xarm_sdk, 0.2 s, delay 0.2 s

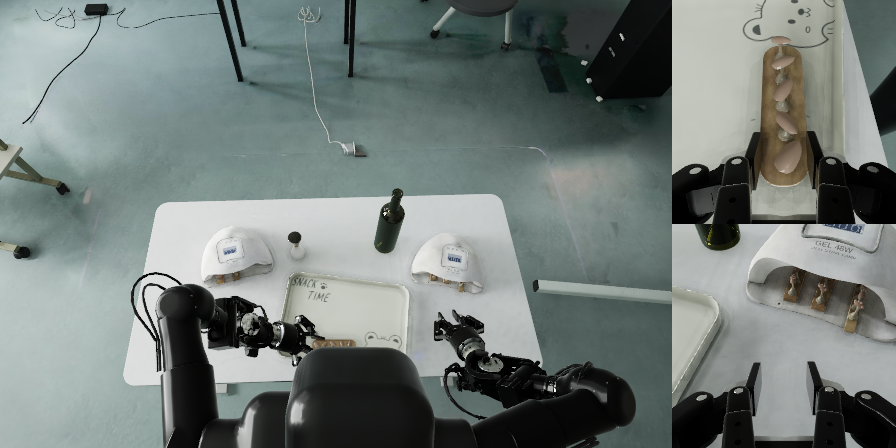R 339 -309 74, 72 13 -68, 18 -98 0, 39. L 260 52 34, -1 -69 -72, -100 0 1, 35. Camera 13 0 1235, 47 1 -88, 2 -100 0
right.set_servo_cartesian([339.0, -309.2, 73.5, 179.8, -46.8, 10.4])
right.set_gripper_position(376)
left.set_servo_cartesian([259.5, 52.4, 33.9, 179.5, -43.7, -89.9])
left.set_gripper_position(344)

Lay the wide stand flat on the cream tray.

right.set_servo_cartesian([339.1, -309.2, 73.6, 179.8, -46.8, 10.3])
right.set_gripper_position(388)
left.set_servo_cartesian([257.3, 50.3, 29.5, 179.4, -43.9, -90.2])
left.set_gripper_position(224)
